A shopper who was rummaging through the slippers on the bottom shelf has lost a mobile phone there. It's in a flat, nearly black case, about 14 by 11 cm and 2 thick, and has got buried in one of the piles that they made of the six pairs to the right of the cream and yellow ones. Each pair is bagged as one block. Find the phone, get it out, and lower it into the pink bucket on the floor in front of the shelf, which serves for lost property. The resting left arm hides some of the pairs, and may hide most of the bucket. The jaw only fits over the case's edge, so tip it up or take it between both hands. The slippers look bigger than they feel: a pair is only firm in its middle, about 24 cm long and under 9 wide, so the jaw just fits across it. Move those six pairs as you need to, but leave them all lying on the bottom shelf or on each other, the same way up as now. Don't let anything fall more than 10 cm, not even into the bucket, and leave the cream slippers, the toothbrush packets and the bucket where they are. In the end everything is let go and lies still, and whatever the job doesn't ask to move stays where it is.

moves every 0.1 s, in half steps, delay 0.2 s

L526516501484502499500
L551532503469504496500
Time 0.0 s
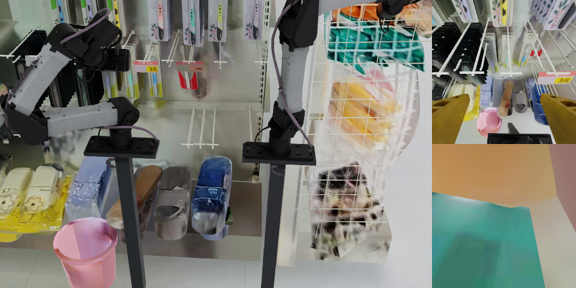C535 R618655634506553585600498495094 L421676604505554584600500494094

L574544501458506498500
L585550499455504499500
L570540496465500495500
L572538490469502499500
L574538487474502499500
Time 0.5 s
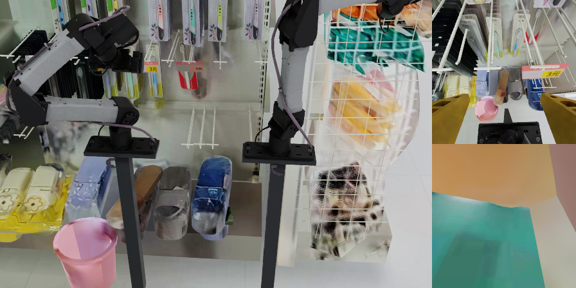C535 R618655634506553585600498495094 L433683605507571570600500490094

L583534491477494499500
L549520499489482495500
L548524489491492499500
L558530481493498503500
L574536480494500506500
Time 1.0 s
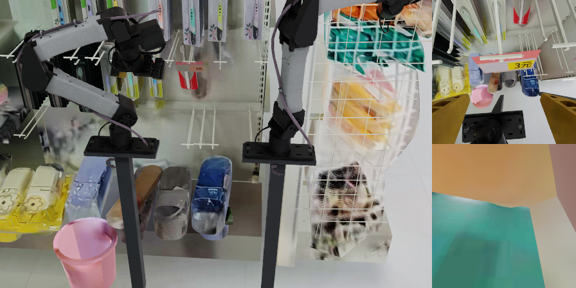C535 R618655634506553585600498495094 L446688602508581559599501486094

L549528487497496505500
L544530484499498504500
L551534479504502505500
L562544472504504508500
L540532484506500506500
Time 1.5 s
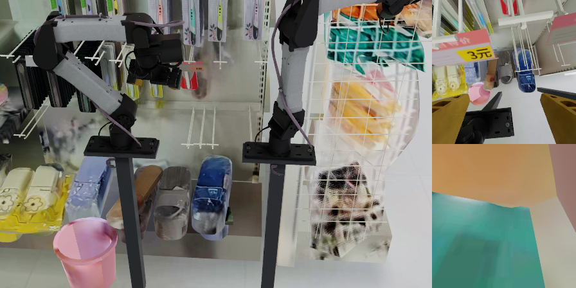C535 R618655634506553585600498495094 L460695598507583556598505481094

L534536489508498506500
L539544488511502505500
L547556484513504509500
L529540493512502508500
L523542498513502506500
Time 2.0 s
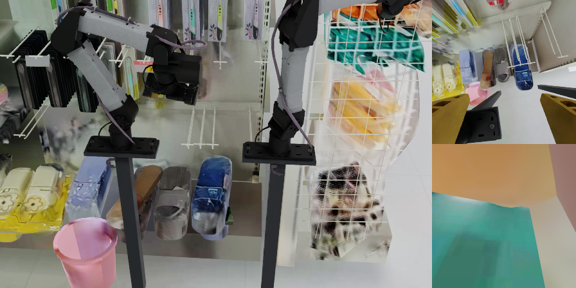C535 R618655634506553585600498495094 L470705592503582557597512477094

L529550500514504505500
L533568498517506511500
L518546502515504510500
L516546506514504507500
L522556507514506505500
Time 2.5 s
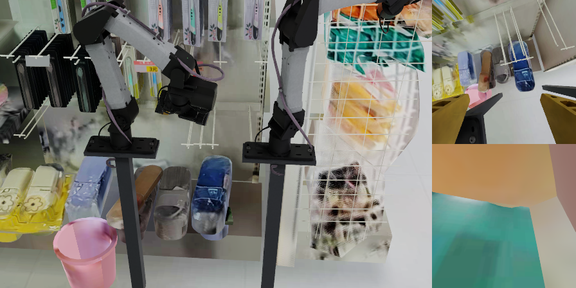C535 R618655634506553585600498495094 L477717590500580560595518475094

L524574507517508511500
L509550508514506512500
L508548510515508510500
L514556512514510507500
L514574512515512513500
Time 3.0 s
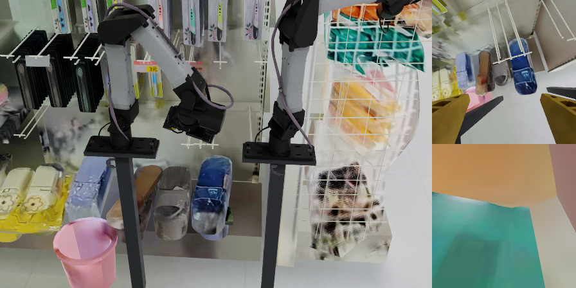C535 R618655634506553585600498495094 L481729590500578563594521474094

L501550513514510514500
L500550514514512514500
L509558516515512510500
L508576517515514513500
L499550516514512514500
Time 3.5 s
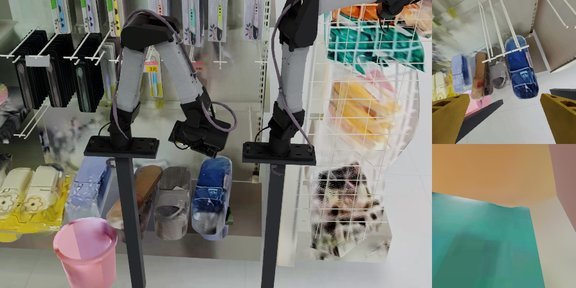C535 R618655634506553585600498495094 L485743590500575566593524472094

L498548518513512513500
L508556517513514509500
L508574520515514510500
L502548518514512512500
L513546521512512511500
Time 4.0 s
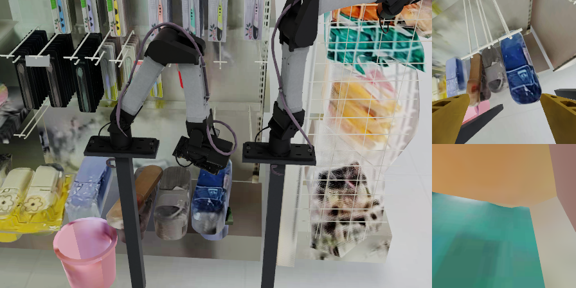C535 R618655634506553585600498495094 L486758591502573568590529467094

L532554521512512503500
L531572526513514506500
L524574528512514511500
L526564530512514511500
L527554528512512511500
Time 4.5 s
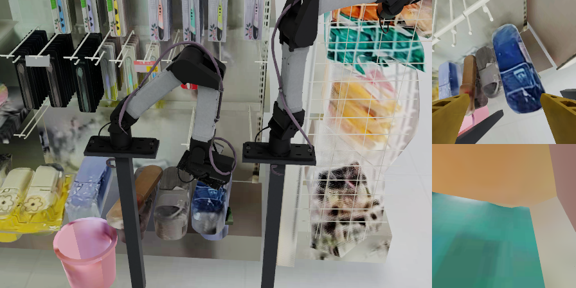C535 R618655634506553585600498495094 L490773593504571570587532462094

L520536523512510508500
L517530521510510507500
L514526522511508505500
L513526521510506507500
L508522520510506507500
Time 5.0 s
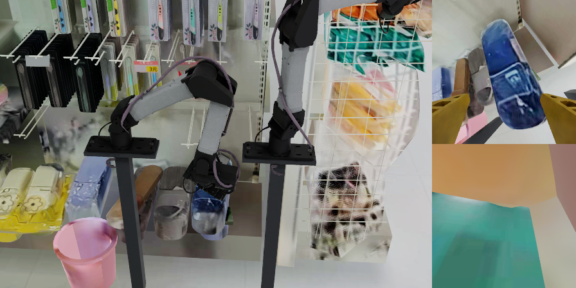C535 R618655634506553585600498495094 L495782596507570571584534458094

L509516518509506504500
L509514518509504504500
L507514519509504504500
L508514517508504503500
L505514518509504504500
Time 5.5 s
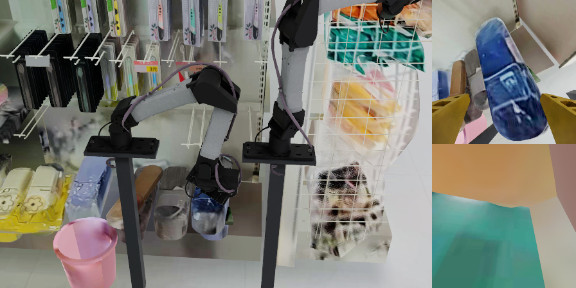C535 R618655634506553585600498495094 L497786597508570571583535456094

L502508516509502504500
L500504514508502503500
L500500514508500503500
L500500514508500503500
L498500513508500503500
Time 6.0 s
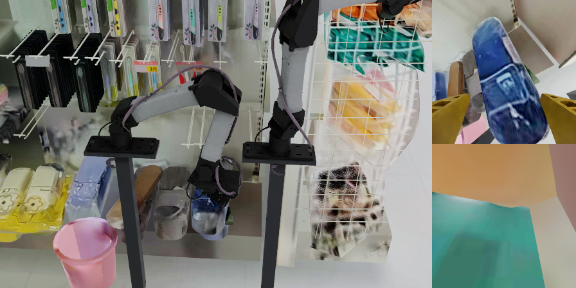C535 R618655634506553585600498495094 L497788597509570571582535455094

L498500513508500503500
L497500512508500503500
L497498508
hold
hold
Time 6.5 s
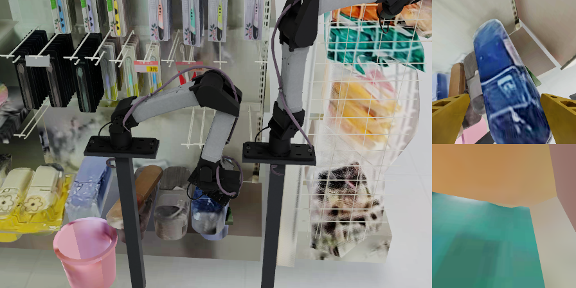C535 R618655634506553585600498495094 L497788599508568573582537457094

hold
hold
hold
L513520506
L524536514
L515548520
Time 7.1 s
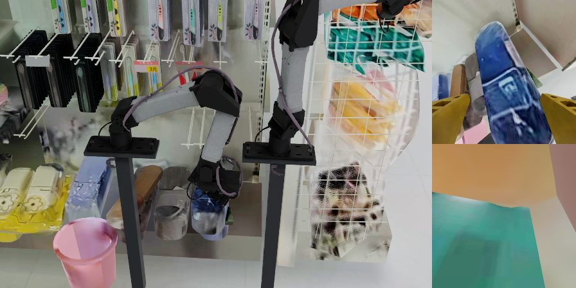C535 R618655634506553585600498495094 L498789599508567574582537457094

L502548523
L478538522
L464530521
L458520515497492493500
L452516511495482482500
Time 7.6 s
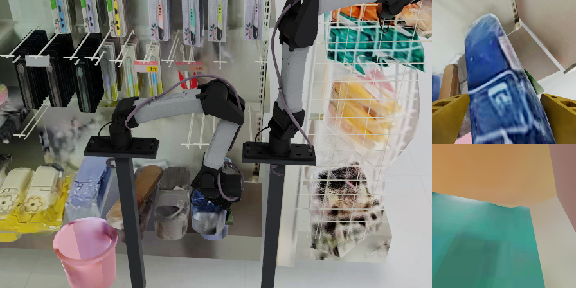C535 R618655634506553585600498495094 L499798604510567574584535458094

L455514506495478479500
L464514503495476479500
L474512502495476479500
L477512502494476477500
L485522504493472471500
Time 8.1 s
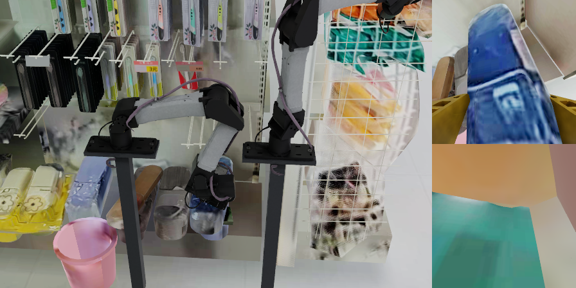C535 R618655634506553585600498495094 L494801605510567574591524467094

L489532505494468467500
L506542506494468467500
L518542505494470469500
L518530502494478477500
L512516501495486482492
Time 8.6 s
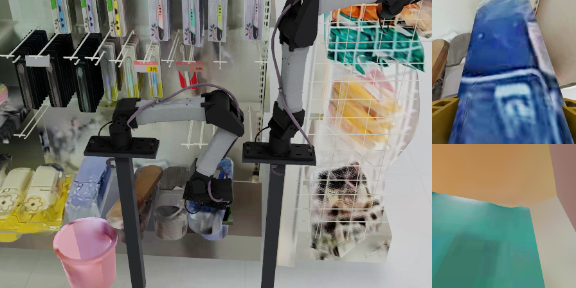C535 R618655634506553585600498495094 L493807607508567574598509481094

L503506499495492489492
L499504497496494495484
L502502497496496495484
L502502497496496495484
L502502497496496495484
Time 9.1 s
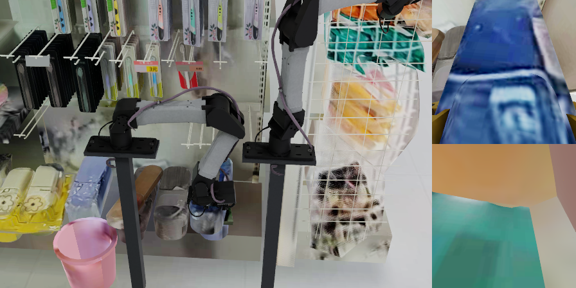C535 R618655634506553585600498495094 L494809607508567574599505485082

L502502497496496495484
L502502497496498495484
L502502497498498496492
L505502496497498498492
L507490497498500496492
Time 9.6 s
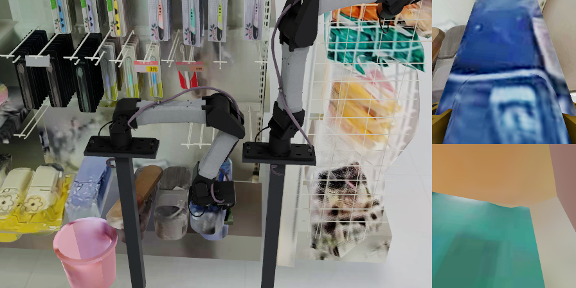C535 R618655634506553585600498495094 L494809607508567574599503487079

L509476497
L514466497
L514456497
L513456499
L512458503
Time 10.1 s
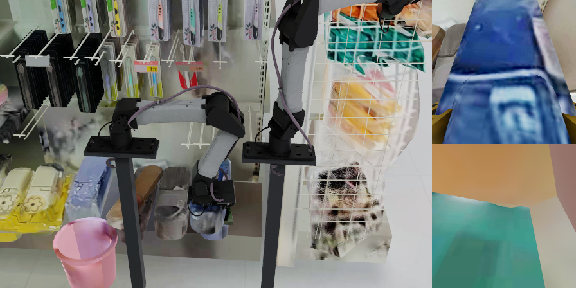C535 R618655634506553585600498495094 L494808606508569572599502487079

L512462508508502498490
L513464509510502499490
L517464511511502498490
L517464511511502498490
L517464511511502498490
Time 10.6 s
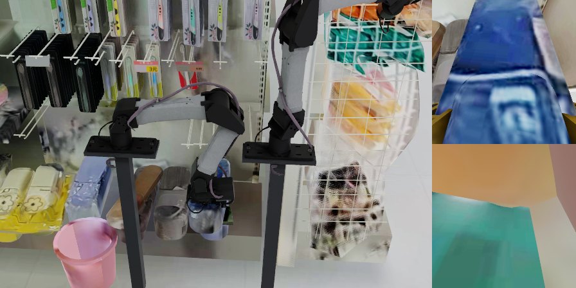C535 R618655634506553585600498495094 L493807605507571570599502488079

L517466511511502498490
L517470511511502498490
L509478511512502501490
L501484510511502502490
L497490508507502504490
L497494505505502503490
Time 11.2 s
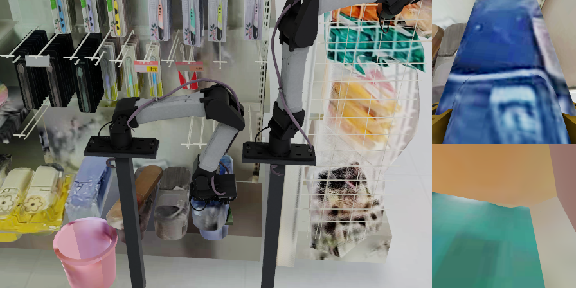C535 R618655634506553585600498495094 L496803606509569572599499488079

hold
hold
hold
hold
hold
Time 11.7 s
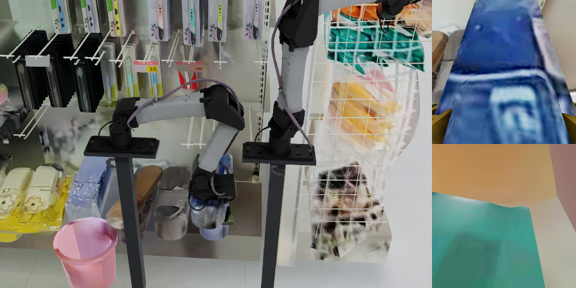C535 R618655634506553585600498495094 L495803607509567573599502487079

L472500505500496500490
L442500514
L428502517502494501490
L411506522501492506490
L399512521502492508490
L394516518501492513490
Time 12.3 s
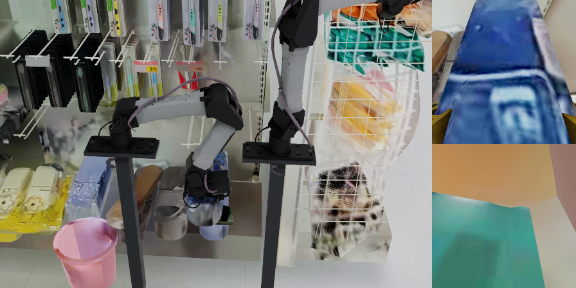C535 R618655634506553585600498495094 L490800609511566574599496490079

L378520517500494517490
L375518517499494516490
L395516513499496516490
L395518509498496521490
L406516504499498516490
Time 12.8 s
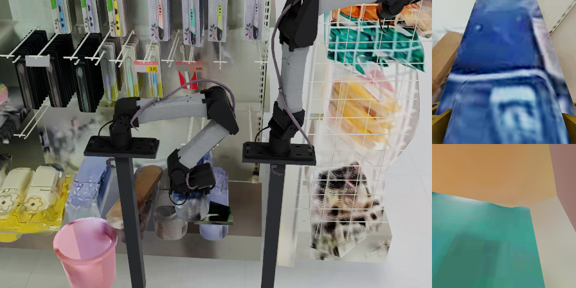C535 R618655634506553585600498495094 L475800614507565576600494496079

L422516501497500515490
L419522498497500519490
L425526497496500517490
L436526495495500514490
L446532490494500516490
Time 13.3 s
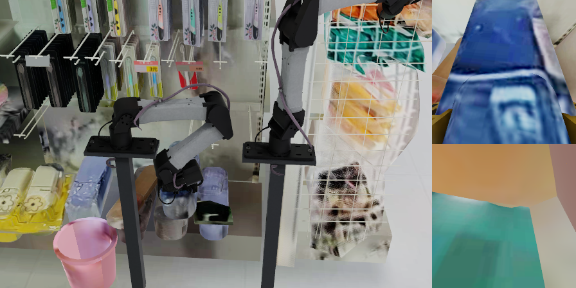C535 R618655634506553585600498495094 L466800617505563577600495498079

L459534489495502511490
L470538492496502507490
L472536491494500506490
L477534492494500506490
L480534491495500504490
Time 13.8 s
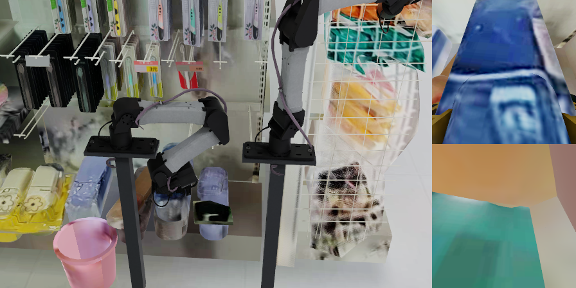C535 R618655634506553585600498495094 L461804617502564577600499498079

L478538490494500506490
L472536488494500506490
L473530489494500506490
L475526490495500504490
L478522490495500504490
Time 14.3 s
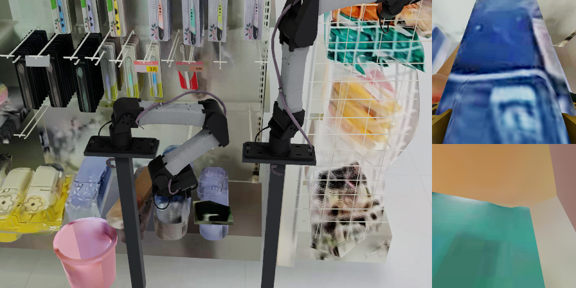C535 R618655634506553585600498495094 L462806617502564577600499498079

L476522489495500504490
L476520489495500504490
L476520489495500504490
L480516491495500504490
L492510494
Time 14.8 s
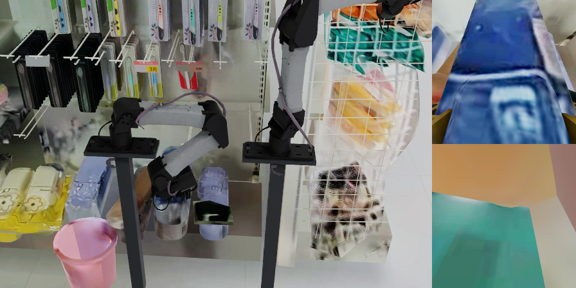C535 R618655634506553585600498495094 L460808617501564577600501498079

L499508497
L501504498
hold
hold
hold
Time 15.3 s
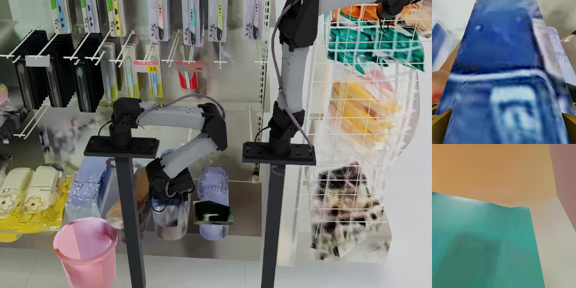C535 R618655634506553585600498495094 L459809616501565576600501498079

hold
L498500499500500500516
L500500500500500500516
L500500500500500500511
hold
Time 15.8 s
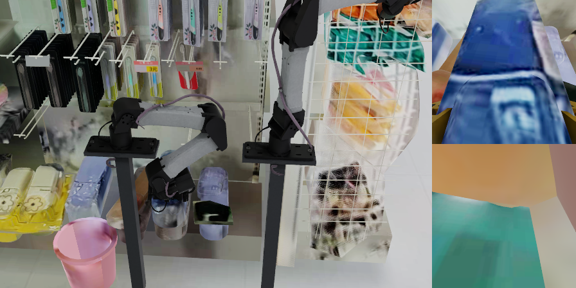C535 R618655634506553585600498495094 L459809616500564576600501498093

L501504496
L501504496
L504490493
L507478490497502498500
L507456478
L512438467
L518432459498500492500
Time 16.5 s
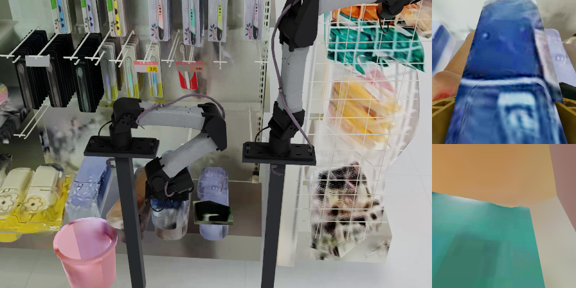C535 R618655634506553585600498495094 L457806615499565576600503499093

L519430455502496487500
L526452469511506491492
L538470482520516492492
L543486493525526502484
L554492495526532508484
